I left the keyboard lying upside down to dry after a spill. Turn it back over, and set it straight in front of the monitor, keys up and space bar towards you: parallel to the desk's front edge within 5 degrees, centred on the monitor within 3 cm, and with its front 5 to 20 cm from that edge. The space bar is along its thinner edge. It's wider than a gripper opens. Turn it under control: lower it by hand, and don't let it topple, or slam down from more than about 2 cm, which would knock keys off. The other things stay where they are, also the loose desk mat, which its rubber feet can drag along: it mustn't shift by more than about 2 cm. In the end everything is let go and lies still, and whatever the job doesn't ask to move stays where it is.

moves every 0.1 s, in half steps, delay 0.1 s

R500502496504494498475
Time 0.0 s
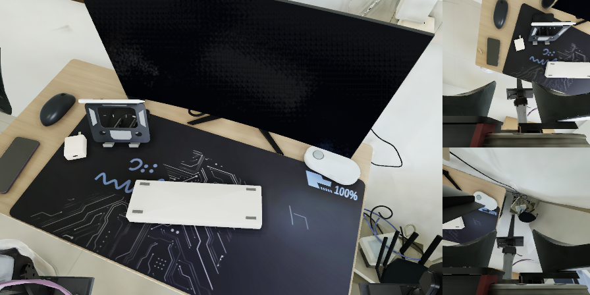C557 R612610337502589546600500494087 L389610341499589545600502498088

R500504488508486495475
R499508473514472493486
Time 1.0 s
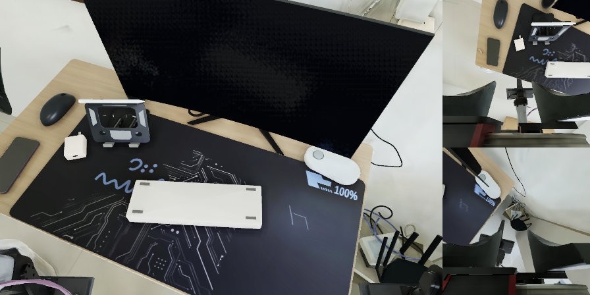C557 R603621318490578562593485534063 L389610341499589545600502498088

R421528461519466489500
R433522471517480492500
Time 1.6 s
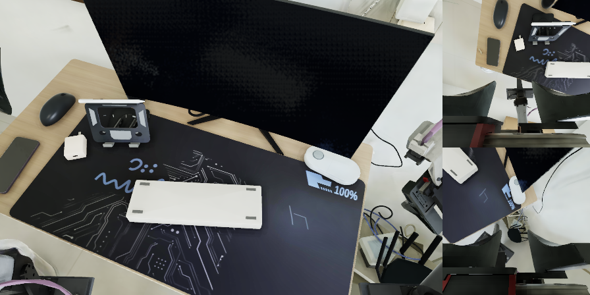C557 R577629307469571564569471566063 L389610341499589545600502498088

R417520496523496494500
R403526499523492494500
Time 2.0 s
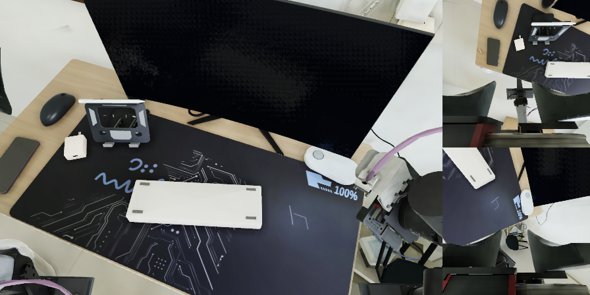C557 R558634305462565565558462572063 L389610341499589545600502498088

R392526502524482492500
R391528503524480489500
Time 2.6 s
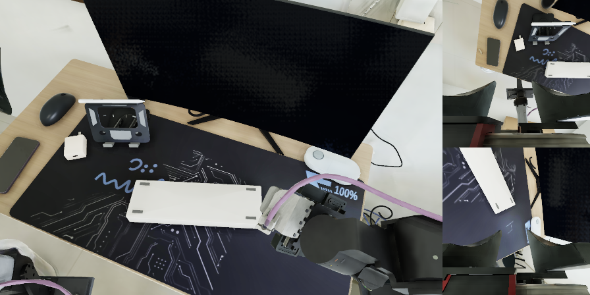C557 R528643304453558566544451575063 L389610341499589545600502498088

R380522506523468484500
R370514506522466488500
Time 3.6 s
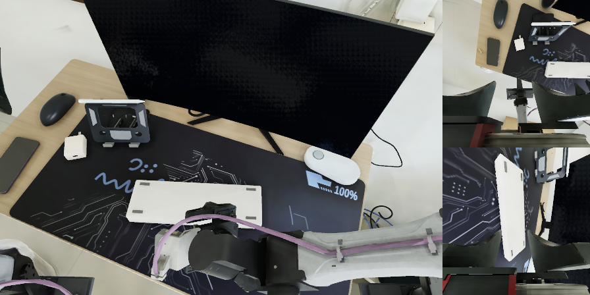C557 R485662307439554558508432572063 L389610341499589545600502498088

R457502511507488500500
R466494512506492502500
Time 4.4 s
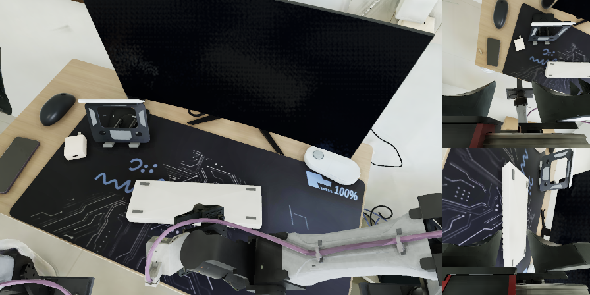C557 R482665308437554556503430571063 L389610341499589545600502498088

R481484507
R481484507
R483484508
R483482508
R483482508
R482482505
R481482507
R483482508
R483482508
R483482508
R481482507
R482482505
R487486506
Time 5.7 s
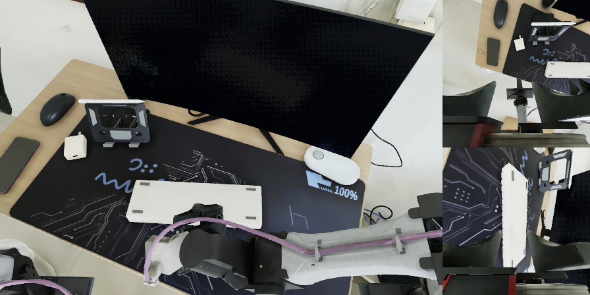C557 R481664308437554556503430571063 L389610341499589545600502498088

R490490505
R490490505
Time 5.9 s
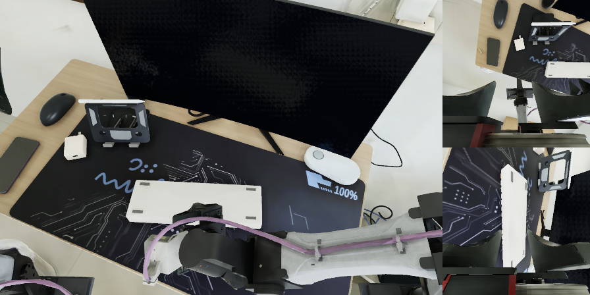C557 R481664308437553556504430571063 L389610341499589545600502498088

R490490505
R490490505
R491492503
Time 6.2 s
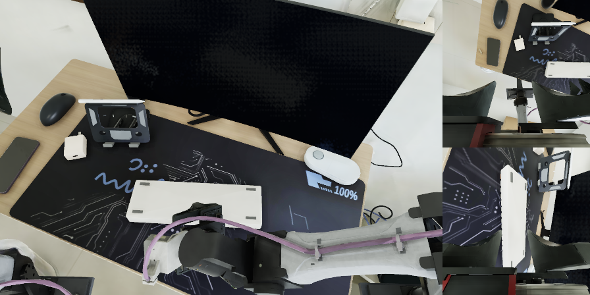C557 R480663308436553556504430571063 L389610341499589545600502498088

R494494501
hold
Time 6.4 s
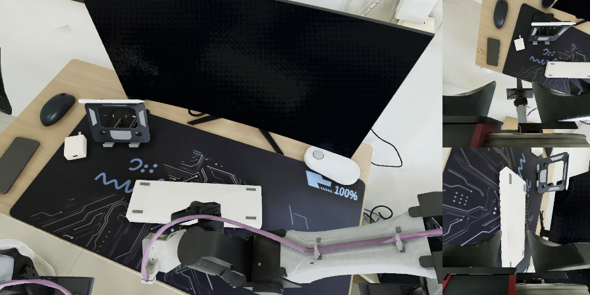C557 R480663309436553556504430571063 L389610341499589545600502498088

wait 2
R499504502
R498510503
R498516506
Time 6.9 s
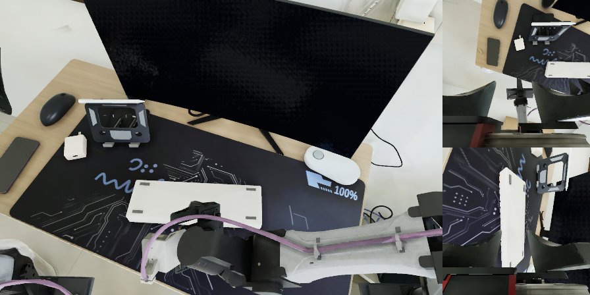C557 R480663309436552556504430571063 L389610341499589545600502498088

R500520507
R503522507
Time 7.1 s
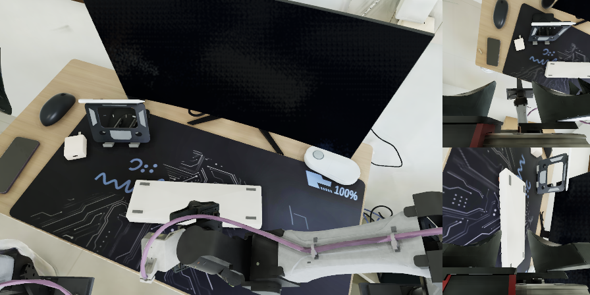C557 R479664309435552556505430571063 L389610341499589545600502498088

R504522505
R507526504
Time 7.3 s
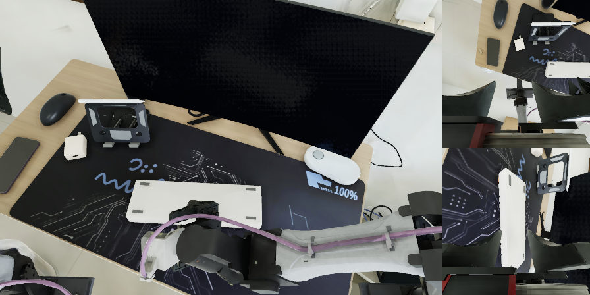C557 R478665310435551556505430571063 L389610341499589545600502498088

R507528504
R508532505
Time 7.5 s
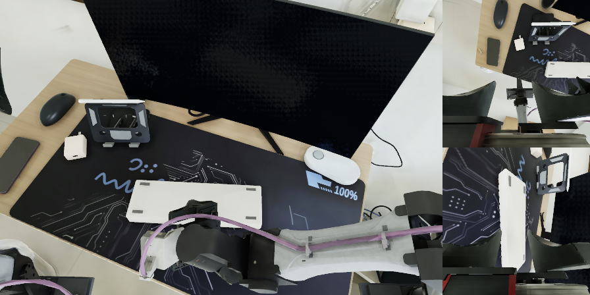C557 R478665310435551556506430571063 L389610341499589545600502498088

R511534505
R514534504
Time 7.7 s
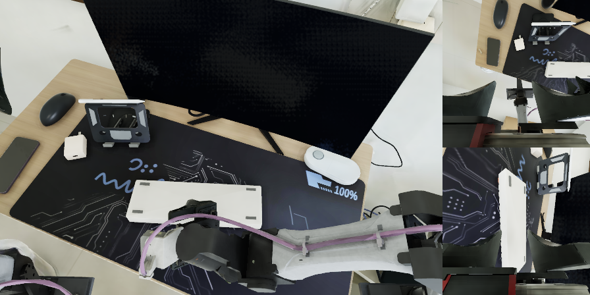C557 R477666311435551556506430571063 L389610341499589545600502498088

R514534504
R517538504500502493500
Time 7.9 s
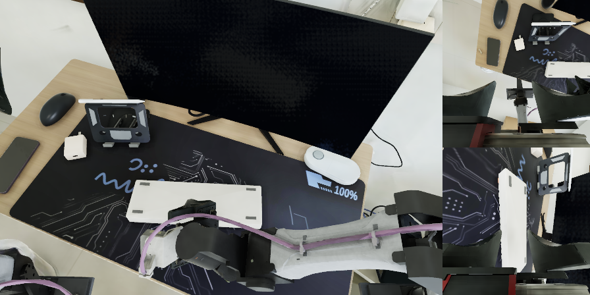C557 R477667312434550556506430571063 L389610341499589545600502498088

R518542505500502493500
R519542503500502493500
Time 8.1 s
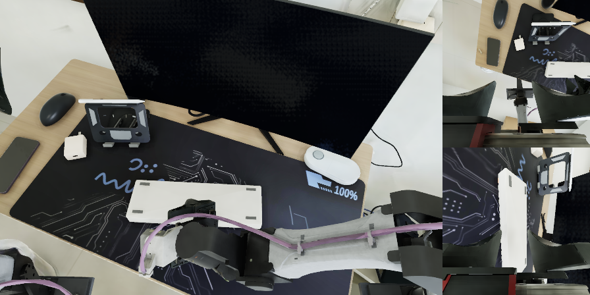C557 R476669312434550556507429571063 L389610341499589545600502498088

R519540503500502493500
R523544501498500492500
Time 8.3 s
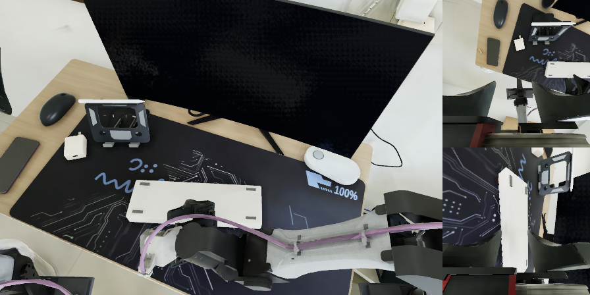C557 R476669312434550556507429571063 L389611341499589545600502498088

R523544501499500490500
R524544499499500490500
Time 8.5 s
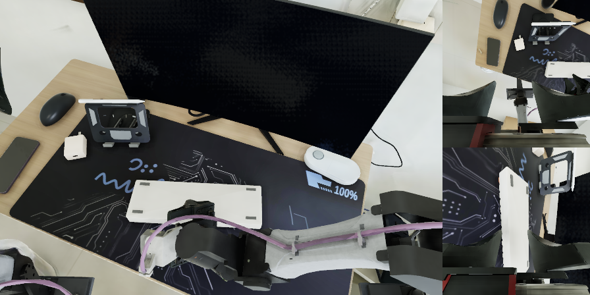C557 R476671313434550556507429570063 L389611341499589545600502498088

R523544498500500493500
R523542498500500493500
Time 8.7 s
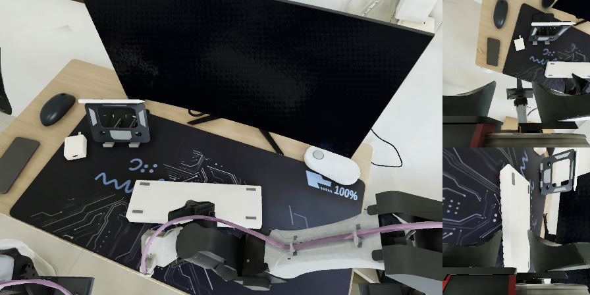C557 R476672313434549557507429570063 L389611341499589545600502498088

R525546497498500492500
R524546499498500492500
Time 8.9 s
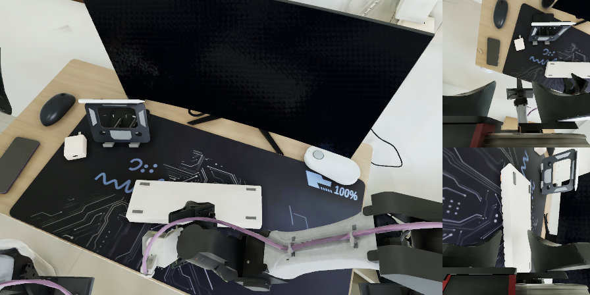C557 R476674313434549557507429570063 L389611341499589545600502498088

R524544499498500492500
R525546497498500489500
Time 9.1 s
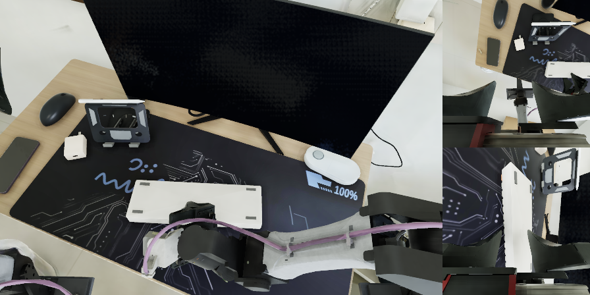C557 R476674313434549557508429570063 L389611341499589545600502498088

R528552497498500489500
R528556497498500489500
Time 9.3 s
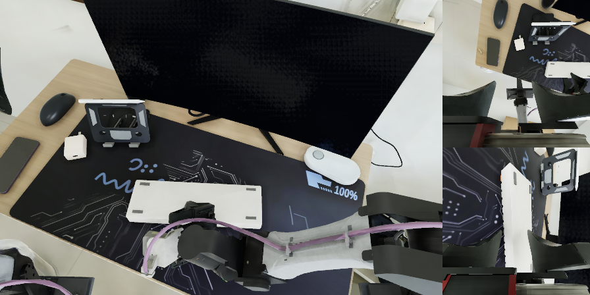C557 R476674313433548557508429570063 L389611341499589545600502498088

R530562498497502486500
R534568496496502483500
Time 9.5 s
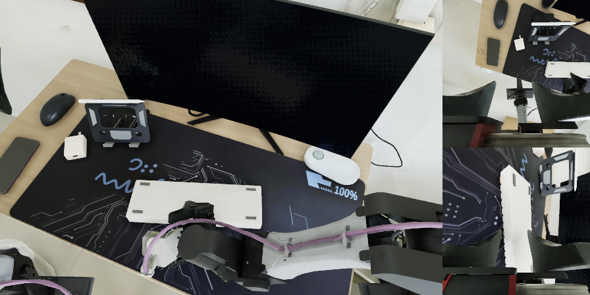C557 R475674313432547557509429569062 L389611341499589545600502498088

R500500500500500500500
hold
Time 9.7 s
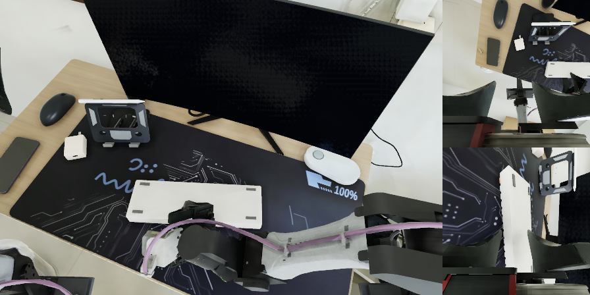C557 R475674314432546557510429569062 L389611341499589545600502498088

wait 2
R501504506
R502504511
R504504517
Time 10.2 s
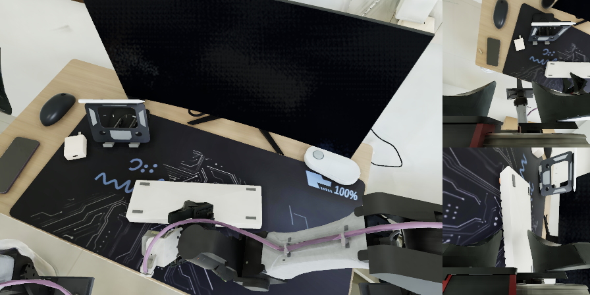C557 R475674314432546557510429570062 L389611341499589545600502498088

R504504517
R504502512501500498484
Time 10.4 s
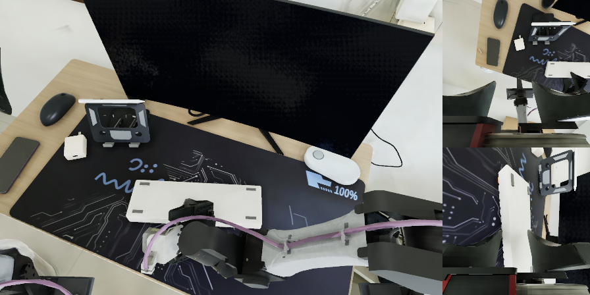C557 R475674315432547557510429570062 L389611341499589545600502498088

R504500512501502498484
R506486513503504499481
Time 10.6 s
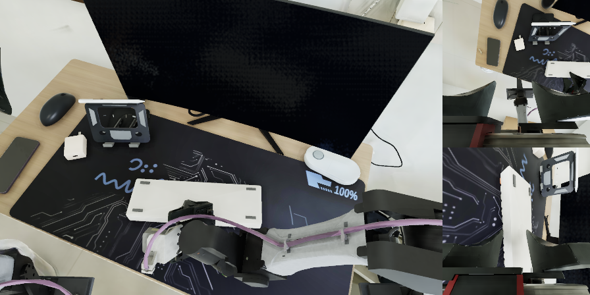C557 R474674315431547555509430570052 L389611341499589545600502498088

R506472516503504499489
R505454518504506500488
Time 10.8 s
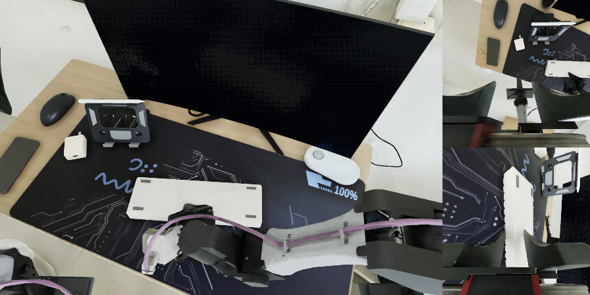C557 R474675315432548555507430571043 L389611341499589545600502498088

R504436519503506502489
R504418519503506507482
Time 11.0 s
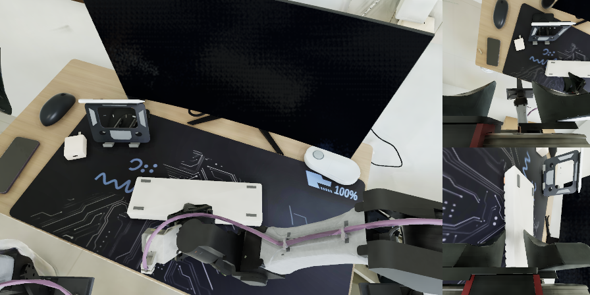C557 R475675315433550555505430571042 L389611341499589545600502498088

R504398519505504510482
R499370516491504506461
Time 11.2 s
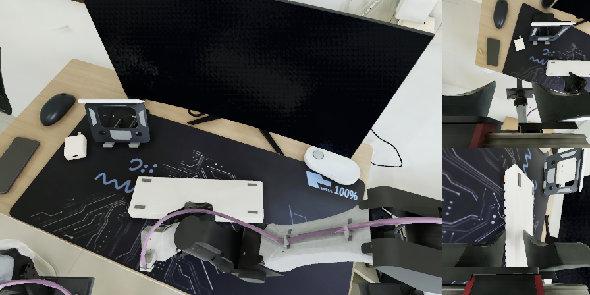C557 R476674316435553554503430572040 L389611341499589545600502498088

R494344513478506500462
R484354511482506512463
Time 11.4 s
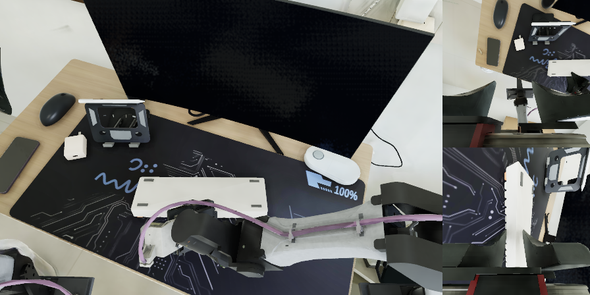C557 R479669317443564551496435576036 L389611341499589545600502498088

R473344504480506527466
R478340498473504528468
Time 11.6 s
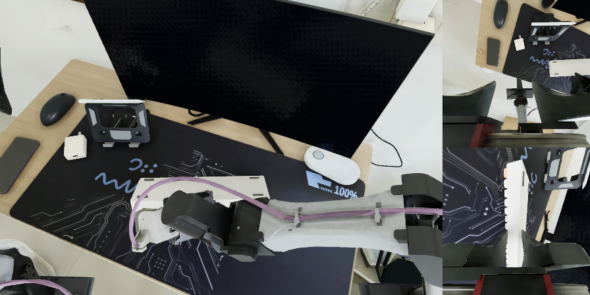C557 R478665317444567549497439579033 L389611341499589545600502498088

R478350500480506530469
R475342505482508536469
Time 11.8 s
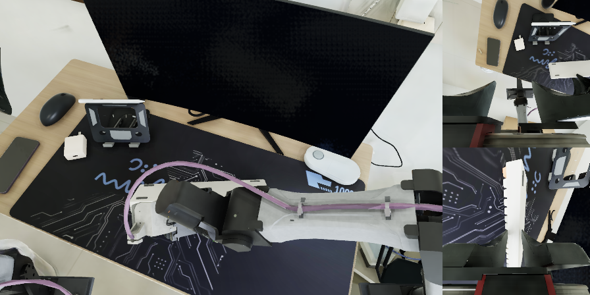C557 R478661316445573540497450587032 L389611341499589545600502498088

R481360507493508533490
R484352506487508532490
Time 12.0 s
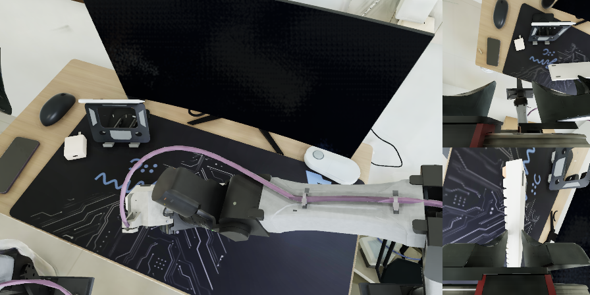C557 R477657316445575536499456590032 L389611341499589545600502498088

R485354505480510530490
R483352504474512533490
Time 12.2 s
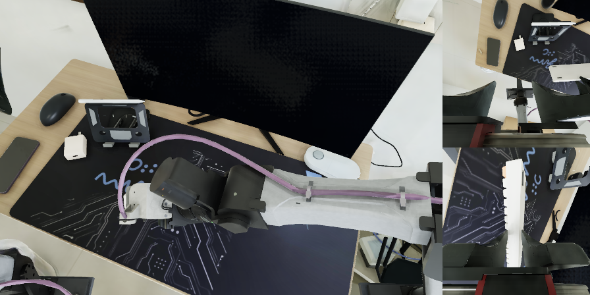C557 R478653315446578531500463593032 L389611341499589545600502498088

R478368500471512534490
R483394494466510530490
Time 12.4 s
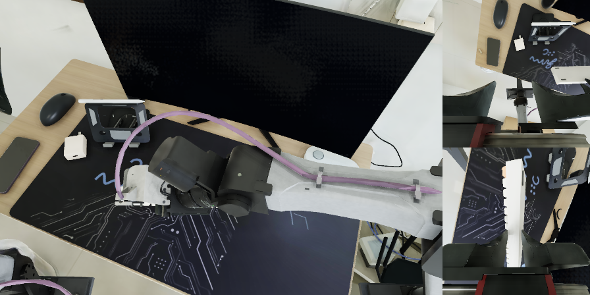C557 R477647315444578528504469595032 L389611341499589545600502498088

R485420486464510527490
R483438482461510523490
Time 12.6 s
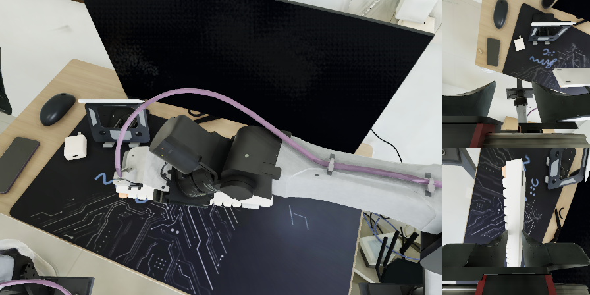C557 R477642315441578521509481598032 L389611341499589545600502498088

R485446479460508522490
R485446476459508523490
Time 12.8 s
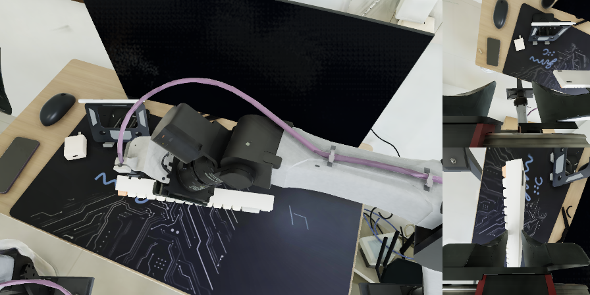C557 R478642314442580516511488599032 L389611341499589545600502498088

R486442474458508525490
R485440471458508525490
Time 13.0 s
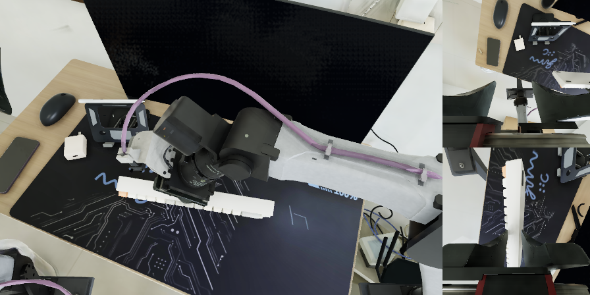C557 R478643313441580509514499599032 L389611341499589545600502498088

R485442469455508526490
R486444467453508525490
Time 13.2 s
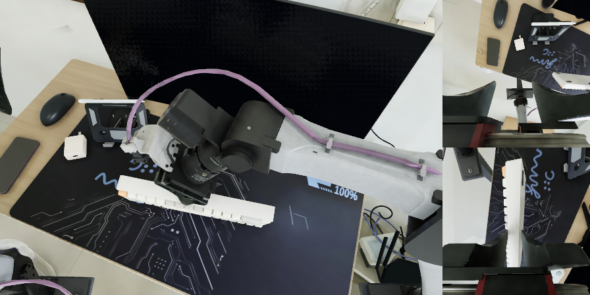C557 R478642312439579501518512598032 L389611341499589545600502498088

R487452465452506523490
R488458464452506523490
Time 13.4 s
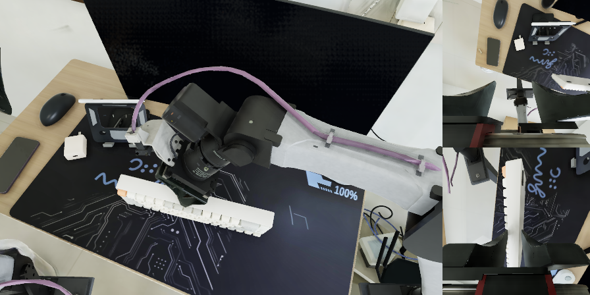C557 R478642311437578496520521596032 L389611341499589545600502498088

R489464462450504522490
R494474458448504521490
